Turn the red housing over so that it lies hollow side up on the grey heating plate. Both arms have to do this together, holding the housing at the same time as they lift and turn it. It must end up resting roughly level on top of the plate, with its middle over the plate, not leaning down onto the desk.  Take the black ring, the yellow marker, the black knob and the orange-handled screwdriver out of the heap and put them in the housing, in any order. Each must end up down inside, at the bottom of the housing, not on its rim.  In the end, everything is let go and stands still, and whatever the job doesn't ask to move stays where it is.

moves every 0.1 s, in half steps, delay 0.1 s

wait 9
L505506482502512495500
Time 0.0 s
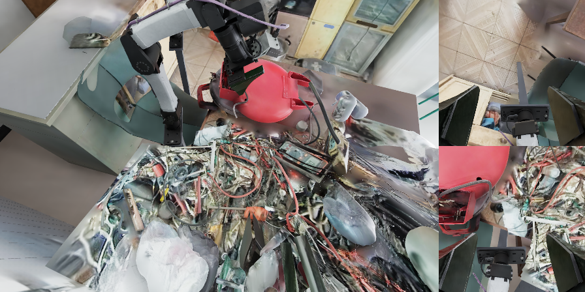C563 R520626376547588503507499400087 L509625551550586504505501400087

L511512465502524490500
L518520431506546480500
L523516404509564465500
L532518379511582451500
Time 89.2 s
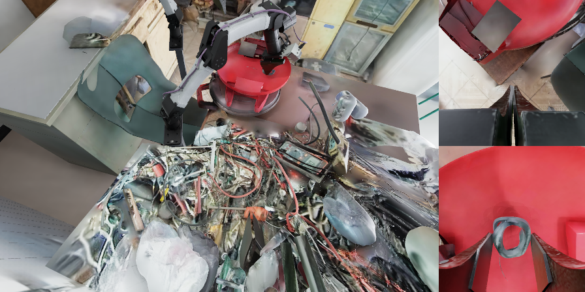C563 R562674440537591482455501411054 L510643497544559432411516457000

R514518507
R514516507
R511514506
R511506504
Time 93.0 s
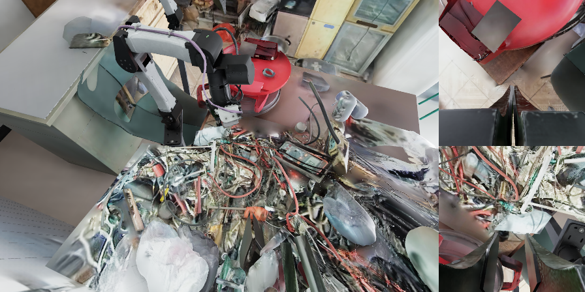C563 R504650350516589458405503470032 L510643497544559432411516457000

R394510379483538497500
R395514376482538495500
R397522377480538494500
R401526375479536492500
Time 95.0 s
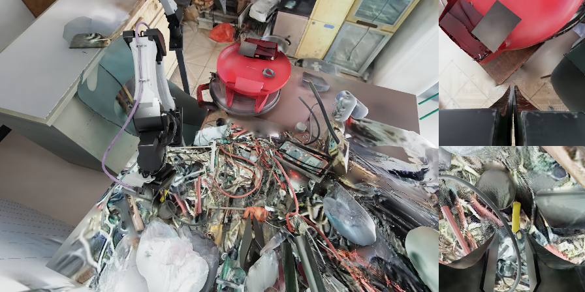C563 R455670301487578439406509533032 L510643497544559432411516457000

hold
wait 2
R499518498506504499500
R498534495513508499500
R497554493522510499500
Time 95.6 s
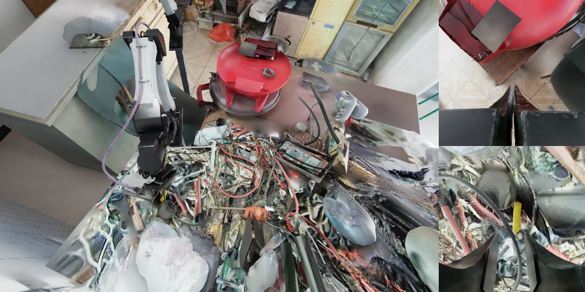C563 R455672301487579441406509533032 L510643497544559432411516457000

R497560493523508498500
R496548491520508500500
R497534488513508499500
R501514487506506499500
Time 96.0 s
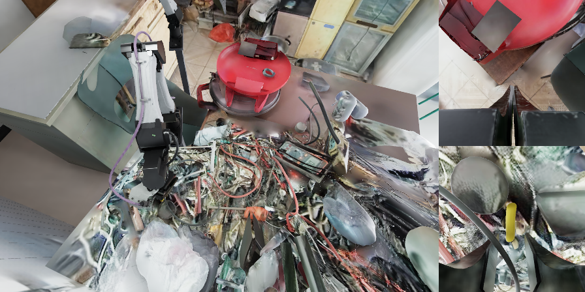C563 R454685302484588455406501535032 L510643497544559432411516457000

R502502484502506499500
R501490482497506499494
R501488482497506497494
R503488483495506498500
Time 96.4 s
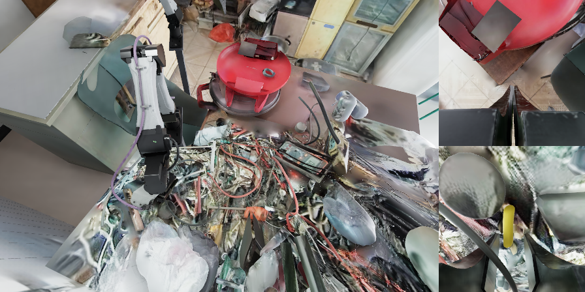C563 R454687302483589458407499536027 L510643497544559432411516457000

R507488482494506496500
R507488482494506496500
R507488482494506496500
R507488482494504496473
R507488482494504496473
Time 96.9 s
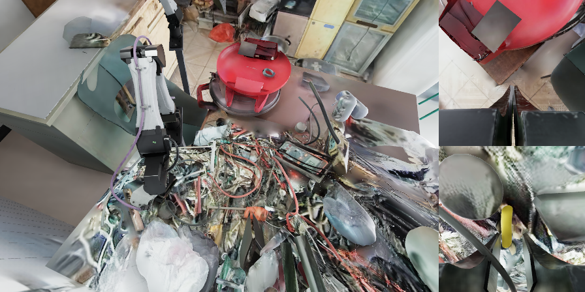C563 R452687303480589460408497538014 L510643497544559432411516457000

R514488478490500493486
R516488477490498493491
R516488477490498493491
R516488477490498493491
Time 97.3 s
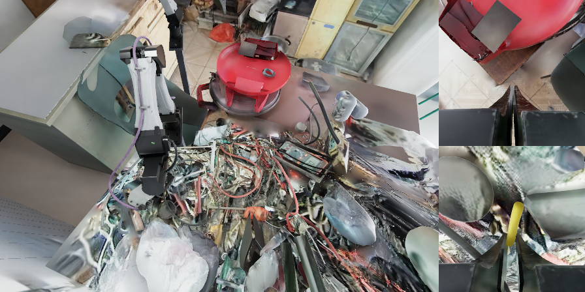C563 R452687303480590461408497540010 L510643497544559432411516457000

R514490478490498493491
R514490478490498493491
R514490478489498494491
R514490478489498494491
R514490478491498495491
R514490478491498495491
R514490478489498494491
R514490478489498494491
R514490478489498494491
R514490478489498494491
R514490478489498494491
R514490478489498494491
R514490478489498494491
R507494490495498498491
R501498502500500500491
R501494502497500499491
R501488502
R503480501493500499491
R503470503488498499491
R503460503486498498491
R504452505481498497492
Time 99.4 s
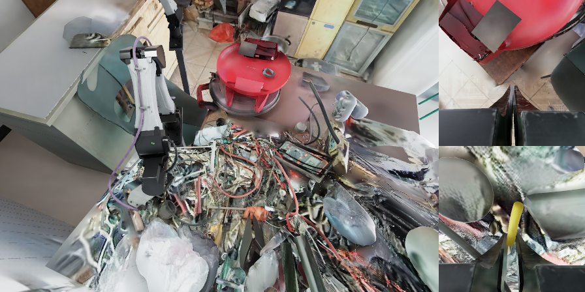C563 R452686302481590460408498540010 L510643497544559432411516457000

R503452507481498497492
R492468526493498505491
R484492538506500508492
R482506543511500510492
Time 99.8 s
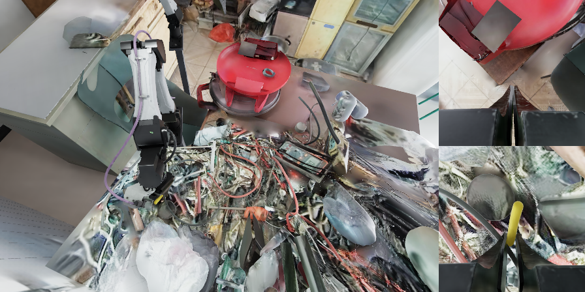C563 R455678298486584447408509539010 L510643497544559432411516457000

R482508543513500510492
R482508543513500510492
R482508543513500510492
R480508544514500511492
R480510544514500511492
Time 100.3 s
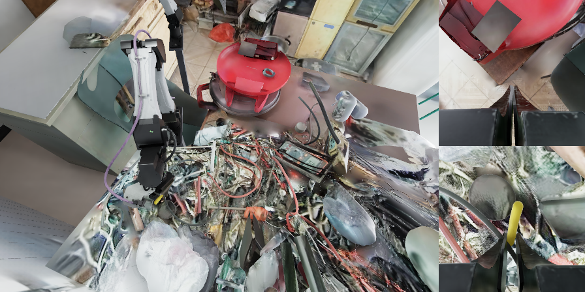C563 R455677297486583446408510538010 L510643497544559432411516457000

R482516543516500511492
R482522539516500511492
R487520530515498509492
R491512519509498505492
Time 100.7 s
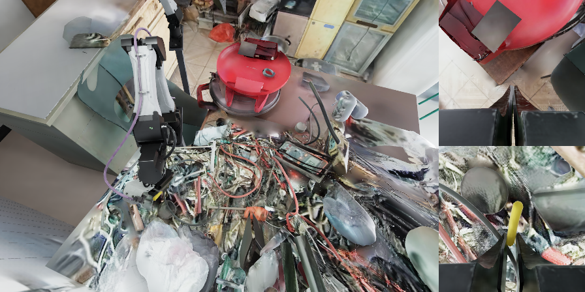C563 R453679302483585450408505539010 L510643497544559432411516457000

R495506509
R499502503
hold
R500498496
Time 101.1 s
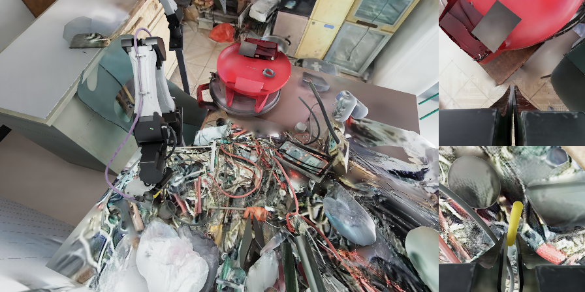C563 R453679303483586452408503538010 L510643497544559432411516457000

R500498496
R500498496
R500498496
R501498497
R503498497
R503498497
R501498497
R502482499499492503492
R505466502500484504492
R516440512501468508492
R528418523502456510492
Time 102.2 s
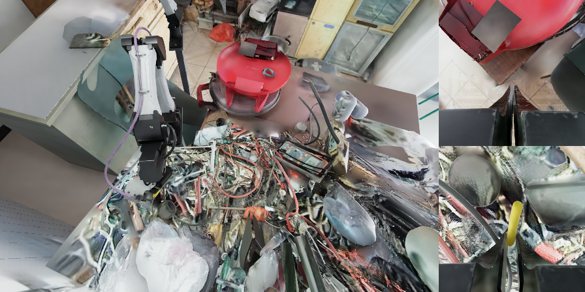C563 R452677304483586451406500534010 L510643497544559432411516457000

R555404546504438509492
R575404570510426509492
R597418599517414508492
R607430619521408508492
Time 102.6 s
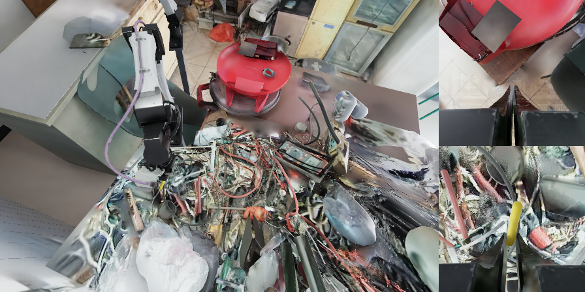C563 R463661310496584446400495501010 L510643497544559432411516457000

R615446635525404507492
R613454642524406505492
R612462645525406502492
R609466647525408502492
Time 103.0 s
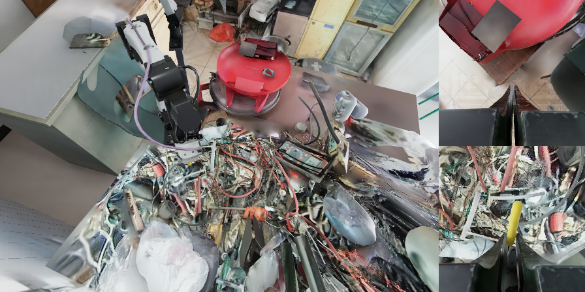C563 R483652330519588456413494451010 L510643497544559432411516457000

R605470648524410500492
R602472647524412500492
R599476649524414500492
R599480649523414503492
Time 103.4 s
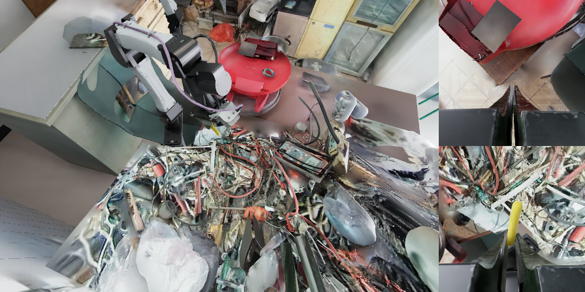C563 R501647352537590476448499415010 L510643497544559432411516457000

R598482651521416502492
R596482652520416500492
R594484653517420499492
R592486654516420497492
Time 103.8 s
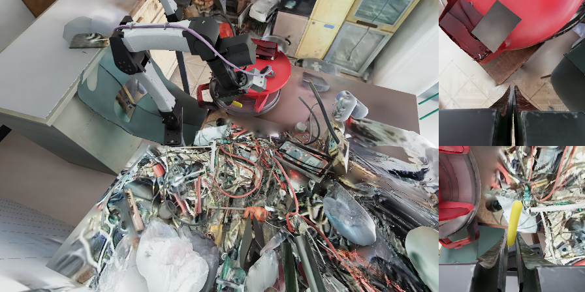C563 R515645373542591498486504401010 L510643497544559432411516457000

R592490658514422496492
R595494659514422492492
R598500662512424488492
R601506663513424485492
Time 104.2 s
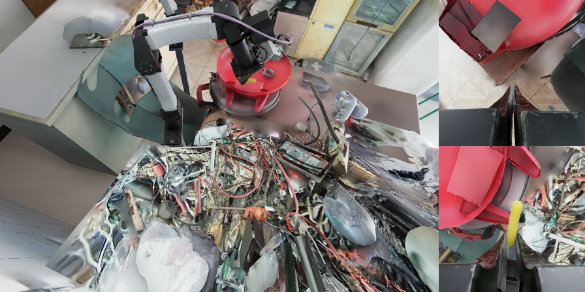C563 R529644400538590521532509406010 L510643497544559432411516457000

R599516664512424484492
R600526666512424484492
R594544664510424483492
R592556663508424483492
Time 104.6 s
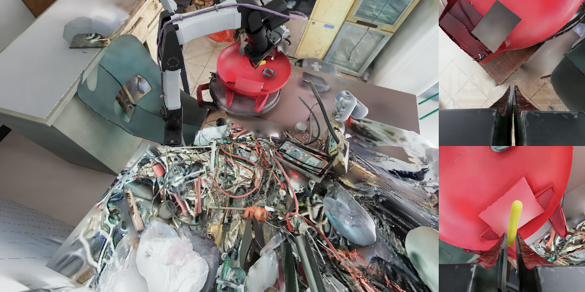C563 R542649424532588536565508424010 L510643497544559432411516457000

R582582652507424486492
R578598642508426488492
R563608617508434492492
R551608600507442495492
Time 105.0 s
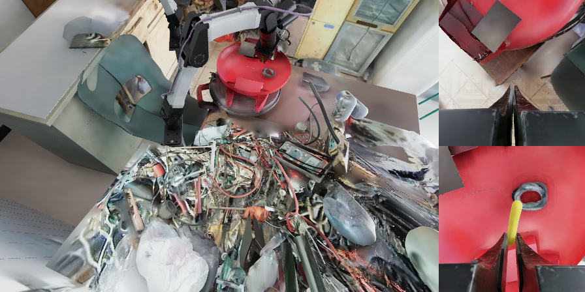C563 R553664443520587545587505451009 L510643497544559432411516457000

R536588576507454497492
R528570562507464497492
R518546547510474498492
R514534537510480498492
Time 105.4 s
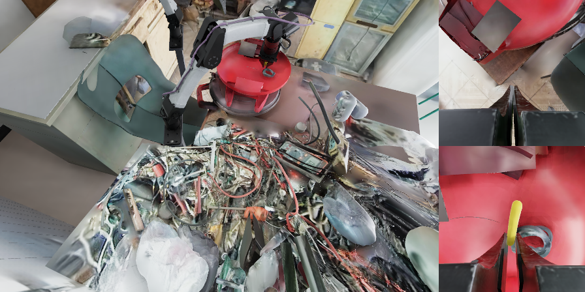C563 R557675450513587547595503468009 L510643497544559432411516457000

R509528531507486501492
R507528525506490504492
R504528524507492506516
R501528522505494507516
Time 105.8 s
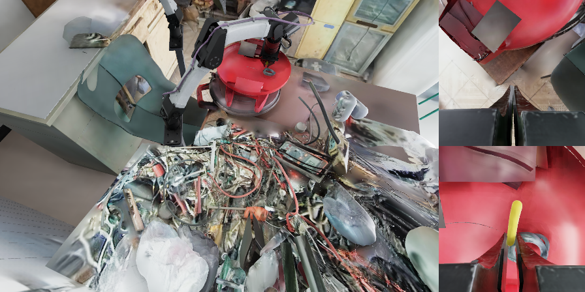C563 R558675451513586549596502471011 L510643497544559432411516457000

R501528522505494507514
R501528522505496507500
R499522518505496507500
R498510514505496502500
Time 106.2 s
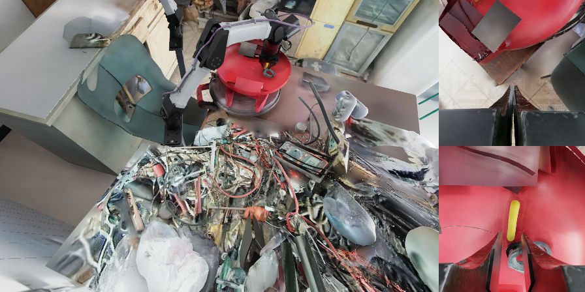C563 R558679453510587549596505473024 L510643497544559432411516457000

R500496511
R501494506
R499496503
hold
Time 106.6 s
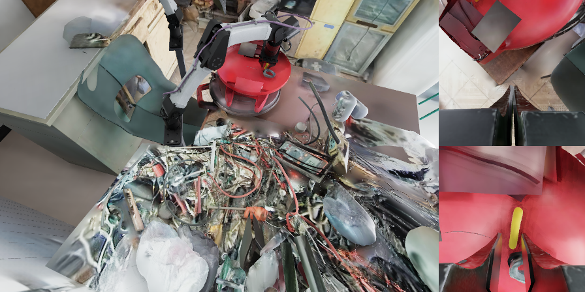C563 R558679454509585551596505474024 L510643497544559432411516457000

R501498497
R498498496
R498498496
R498498496
R498498496
R498498496
R498498496
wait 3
R498480495501502497500
R499462494502502495500
R499428487506510489500
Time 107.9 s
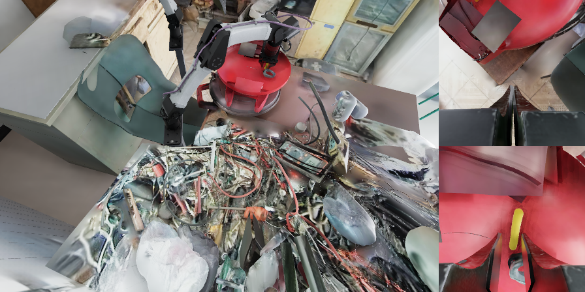C563 R558679454509585551596505474024 L510643497544559432411516457000

R497394484508518483500
R489366455509548485500
R484354428510576487500
R471378386507596495500
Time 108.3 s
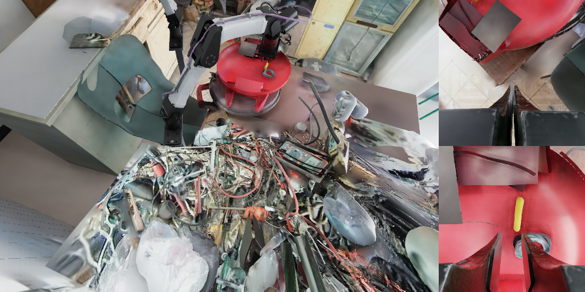C563 R554664450520583552593501462024 L510643497544559432411516457000

R469402352504606500500
R467434327504608505500
R464454319502608505500
R456466321502604504540
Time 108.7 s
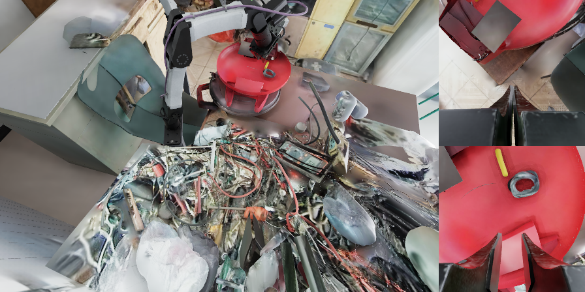C563 R545651427541583538565503424024 L510643497544559432411516457000

R451470325501600502540
R441474323502598499540
R434482321502598499520
R425490321500598500513
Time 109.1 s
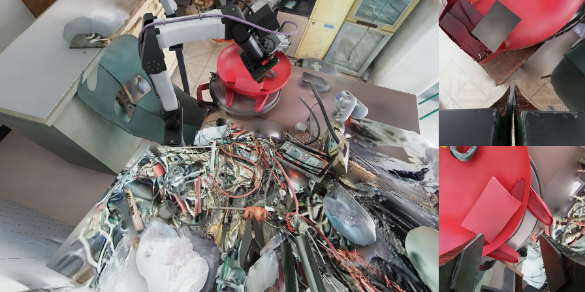C563 R537647400554582517524504403081 L510643497544559432411516457000

R421494323499598498500
R415500323498600496500
R409502324497600497500
R406504327496600495500
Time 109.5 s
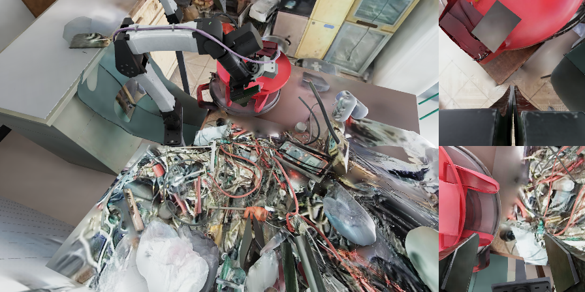C563 R526646376559581493483505402082 L510643497544559432411516457000

R403504331495600493500
R398508335492602492500
R396506338491602491500
R396506338488602488500
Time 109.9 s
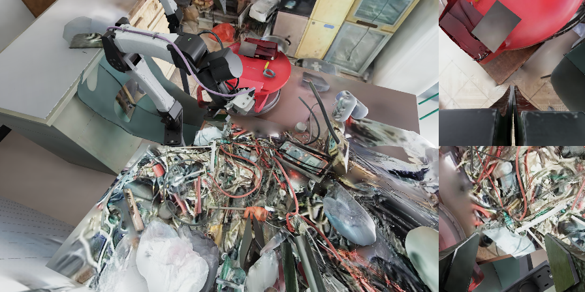C563 R508648347547579461432504427082 L510643497544559432411516457000

R397504338485600485500
R398508339481600487500
R396510340481598487500
R394518339479596487500
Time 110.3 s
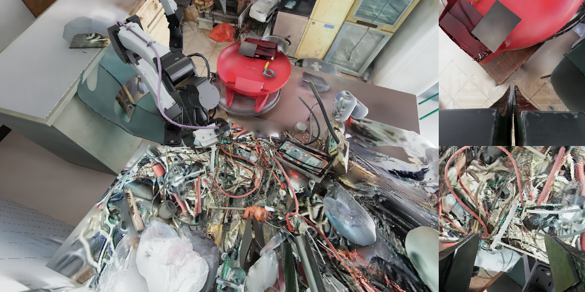C563 R492651327527576442407504462083 L510643497544559432411516457000

R389530339480594489500
R388546346481590491500
R387550349479588492500
R397552366480578494500
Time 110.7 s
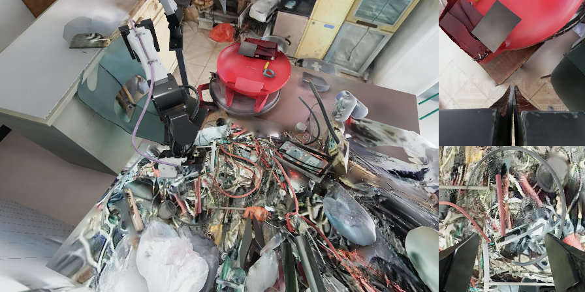C563 R473661303496574433401506512083 L510643497544559432411516457000

R407550379479570496500
R428536407479556498500
R443524425480544500500
R460506450482532499500
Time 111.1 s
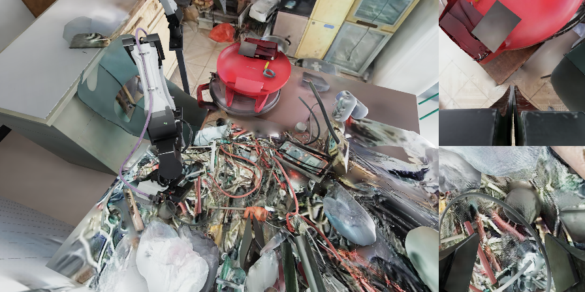C563 R462671290480572434407507536083 L510643497544559432411516457000

R469498465485524500500
R477496477489518500500
R479498481492516501500
R478500486495514502500
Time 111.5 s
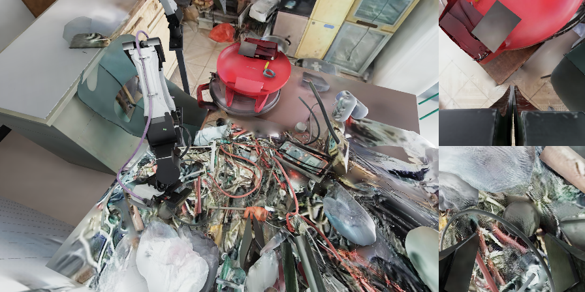C563 R461670288478570432409510540083 L510643497544559432411516457000

R478500486495514502500
R482500488495512502500
R490500491496508502500
R496498495
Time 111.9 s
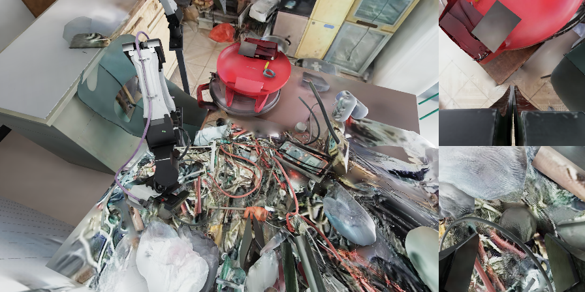C563 R459670286474568431411510544083 L510643497544559432411516457000

hold
hold
hold
hold
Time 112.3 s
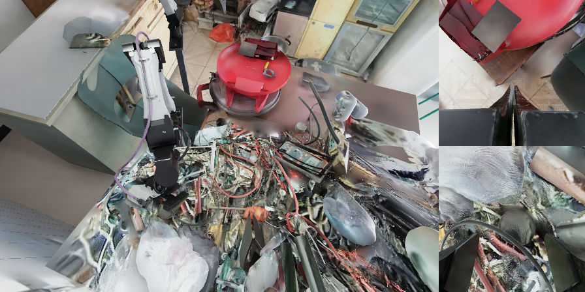C563 R458670286473567432411510545083 L510643497544559432411516457000

R498514495505500502500
R493528490511500504500
R490546487516500506500
R491552484518500505500
R496540482515500504500
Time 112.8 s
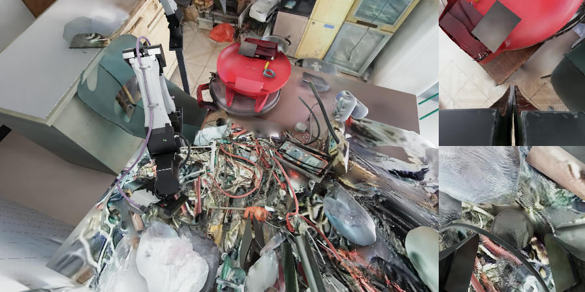C563 R457680286470573439412503548083 L510643497544559432411516457000

R500530480511500504500
R502512484
R501502487503498501500
R501492488500498500491
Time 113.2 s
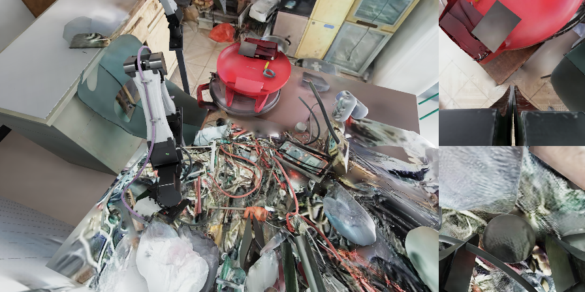C563 R456686285468576444412499548083 L510643497544559432411516457000

R501490488498498501491
R501488488498498501494
R502488490
R502488490
